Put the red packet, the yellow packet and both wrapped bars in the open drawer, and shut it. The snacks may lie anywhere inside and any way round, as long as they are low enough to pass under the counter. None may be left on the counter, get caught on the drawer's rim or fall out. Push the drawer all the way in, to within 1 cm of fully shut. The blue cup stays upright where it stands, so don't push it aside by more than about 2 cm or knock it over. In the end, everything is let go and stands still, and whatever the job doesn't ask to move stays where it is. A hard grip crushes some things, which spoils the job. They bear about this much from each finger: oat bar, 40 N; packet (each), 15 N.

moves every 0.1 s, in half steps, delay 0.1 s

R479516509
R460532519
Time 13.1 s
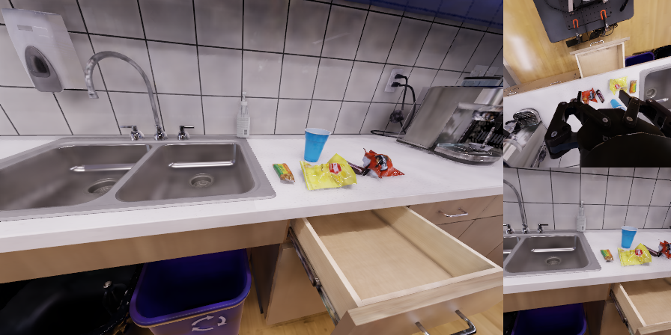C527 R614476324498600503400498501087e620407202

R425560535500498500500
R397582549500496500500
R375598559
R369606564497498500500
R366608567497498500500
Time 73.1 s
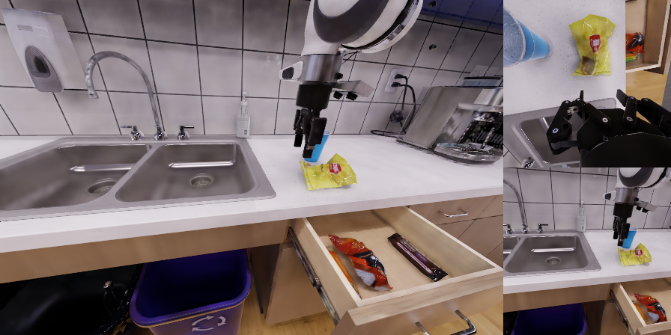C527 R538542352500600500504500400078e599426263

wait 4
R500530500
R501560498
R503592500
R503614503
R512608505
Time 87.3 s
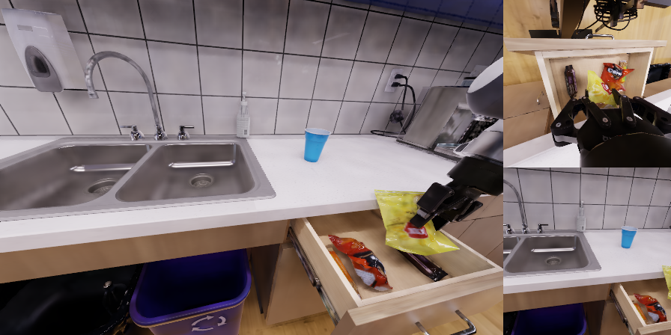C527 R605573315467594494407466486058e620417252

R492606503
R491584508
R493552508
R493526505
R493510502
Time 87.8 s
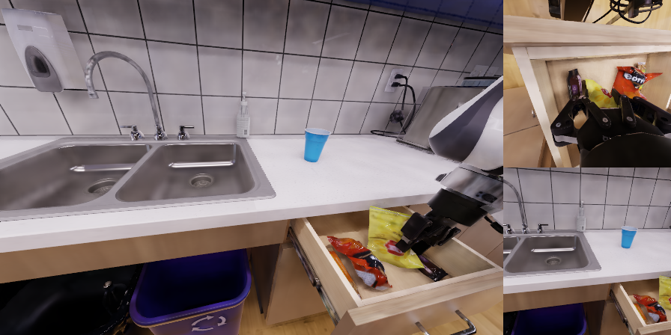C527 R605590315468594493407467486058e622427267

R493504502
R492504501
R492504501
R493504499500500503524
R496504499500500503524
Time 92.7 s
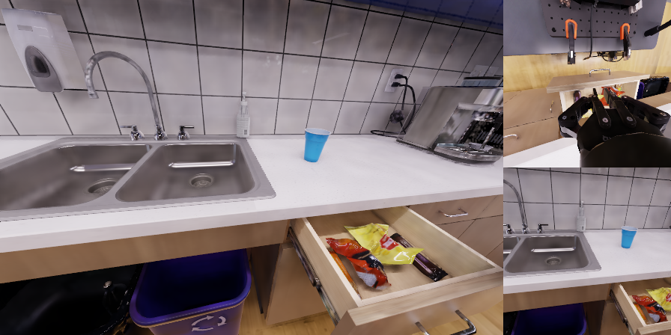C527 R616558287473596494406472482017e615407219

R512640476504500493487
R514624499500500494500
R515610510498500493500
R511578520498500493500
R508554525
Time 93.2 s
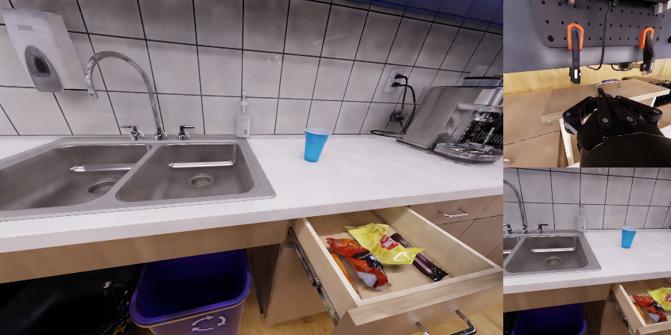C527 R617576278474596495405474481000e617410238

R508534525
R506522524
R507516522
R507516519
R507514514
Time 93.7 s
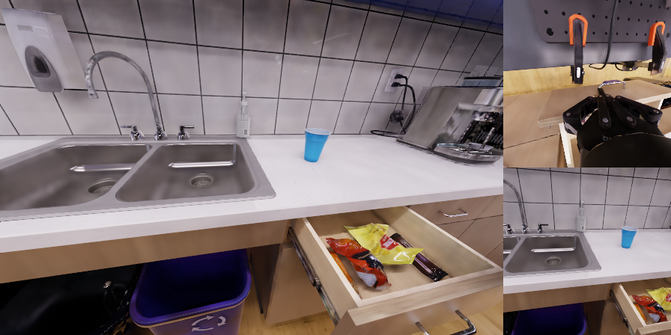C527 R617580281475597495405475481000e618413246

R503514508
R505510504
R503504503
hold
R502496501
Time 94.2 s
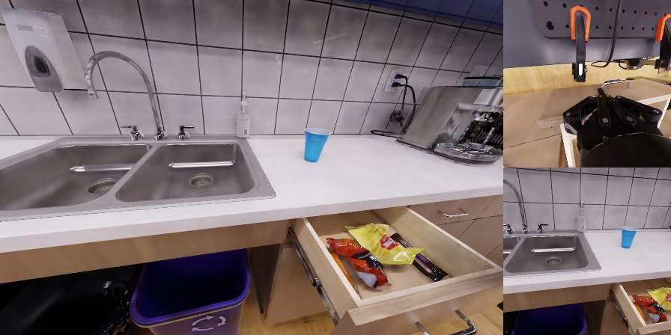C527 R617582282477597495405476481000e618415249

R501494498
R501494498
R501494498
R498494499
R498494499
R498494499
R498494499
R498496499
R498496496
R498498496
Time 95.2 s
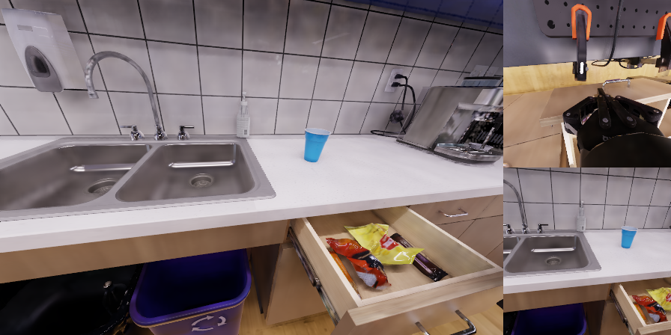C527 R618582282477597496405476481000e618415249

R498498493
R498500493
R498500496
hold
hold
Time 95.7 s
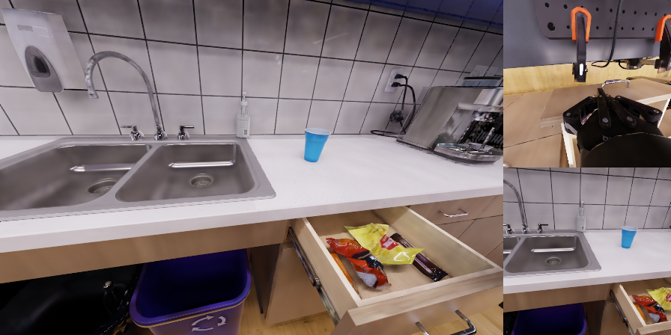C527 R618582282477597496405477481000e618414248

hold
R498500509500500503500
R495500515
R493502523500500506500
R492502530501500508500
R493504536502500510500
R496506539502500510500
R495508546504502511500
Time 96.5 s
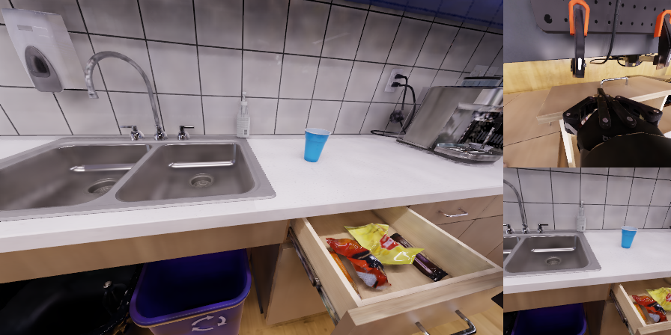C527 R616581285474597497405474481000e618414249

R491512553502502513500
R486518575506504518500
R482520601510506522500
R478526621516510527500
R476530632521512528500
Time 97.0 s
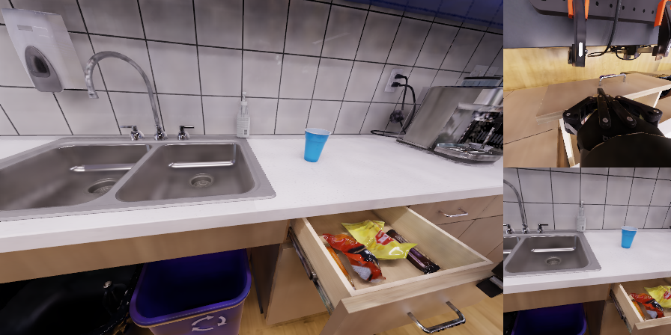C527 R615581290467594500407467481000e621416250

R475538634526514528500
R476544632529516525500
R475548627530516523500
R477550622533518520500
R479548619534520519500
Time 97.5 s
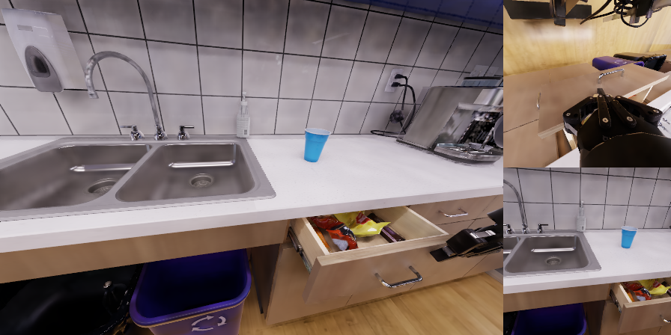C527 R611583308454587519412457482000e626421259

R480548618537520516500
R482546616536520513500
R482546616536520510500
R483546612535520509500
R484546608535520509500
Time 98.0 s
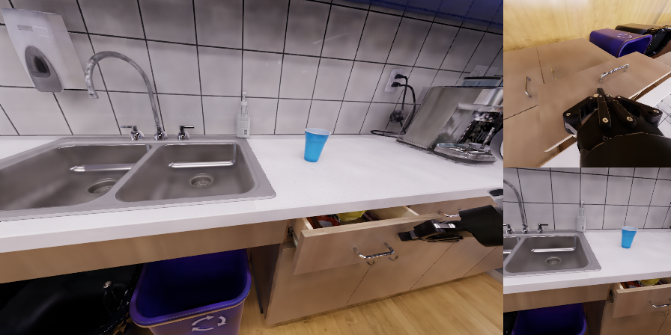C527 R606587327451574545413453482000e631429268

R491544590528516508500
R496542573520512504500
R500538555510508501500
R501532545506506500500
R499528541
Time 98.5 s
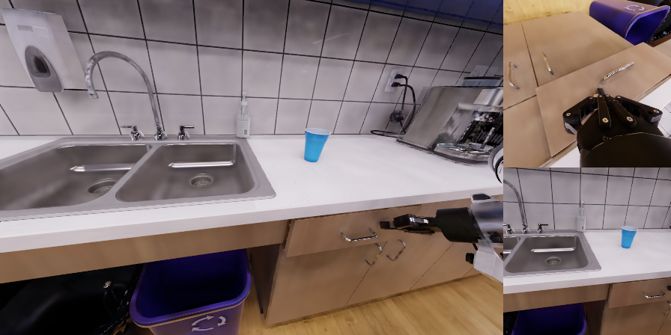C527 R605590337451566558414453482000e633435273

R497526540
R496524539
R495524540
R496524541
R496524541
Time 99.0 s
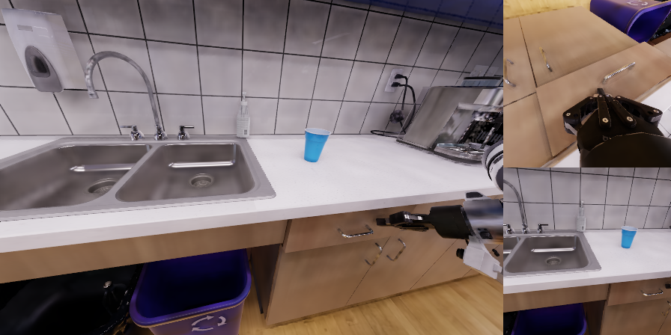C527 R604590340451565559414453481000e633436274

R496524541
R495526540
R497526534
R498526527496504499500
R499526523494504500500
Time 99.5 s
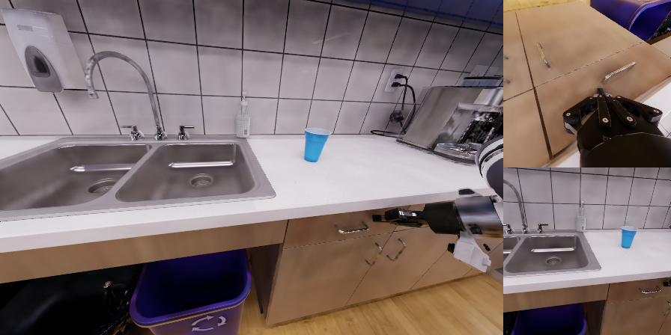C527 R604590343451564559414453480000e633437275

R499526523494504500500
R499526523496504499500
R499526523496504499500
R499526523496504499500
R499524523496504499500
R499520523
R499518523
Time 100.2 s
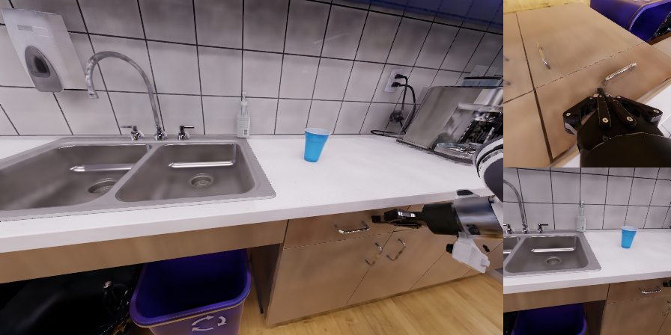C527 R603591343451565559414453481000e632438275

R500518524
R500516524
R505512497
R511508472
R516498445496504499500
R518484421494502498500
R515446415487500494500
R514408420479498490500
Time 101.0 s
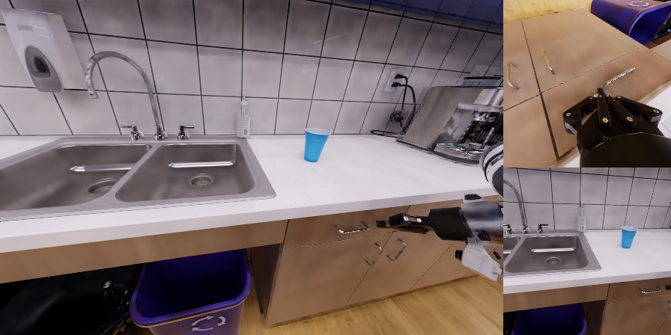C527 R606591337453567557413453483000e631434272

R512380428474496488500
R511364433469494487500
R505382439472496487540
R504406443476498488540
R502446452484498491540
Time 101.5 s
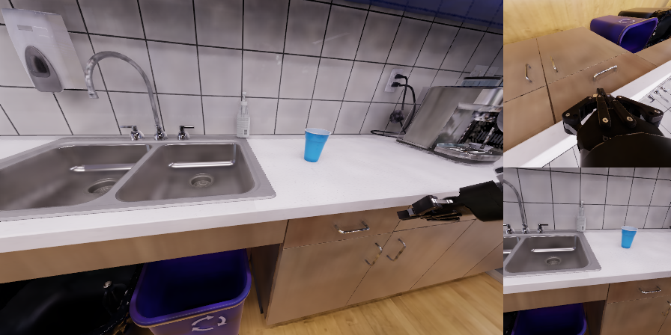C527 R608571330456577546411456488012e625420258

R502478457488498495540
R504498464493500496540
R505510470493500496540
R504510474493500496540
R504508480494500498539
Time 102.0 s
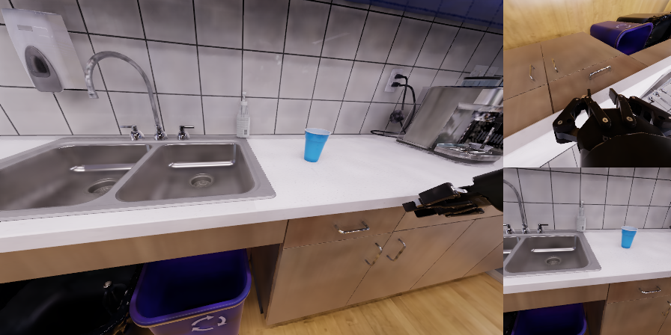C527 R607568327457579544410457489056e622416251

R503506484494500498530
R501502490497498497521
R500500494498498499512
hold
hold
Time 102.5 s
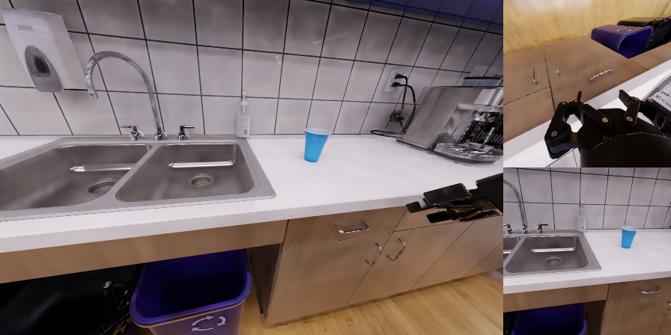C527 R608569325458580542410458489086e622416251

hold
hold
hold
hold
hold
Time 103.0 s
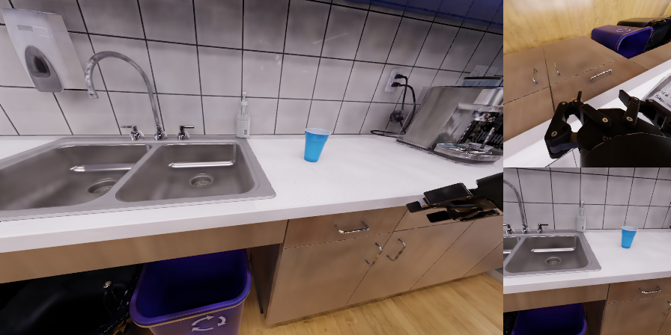C527 R608568325458580542410458489086e622416250

hold
hold
hold
hold
hold
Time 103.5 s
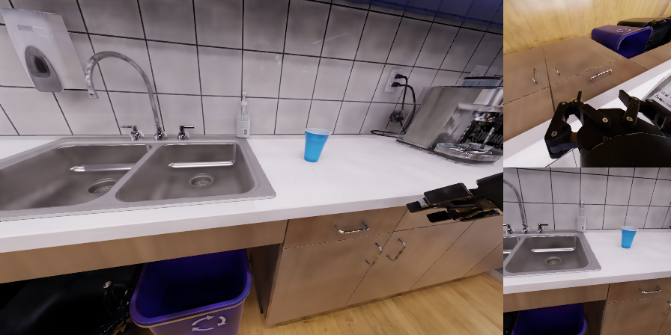C527 R608568325458580542410458489086e622416250

hold
hold
hold
hold
hold
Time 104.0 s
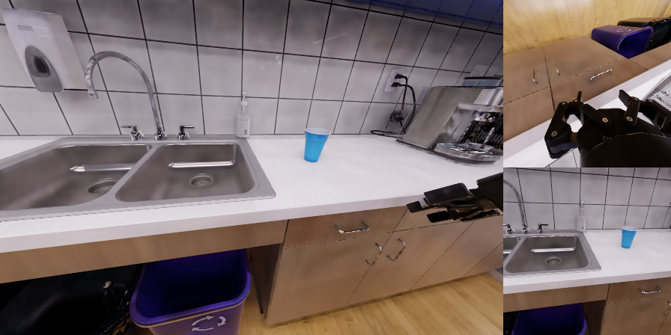C527 R608568325458580542410458489086e622416250

done
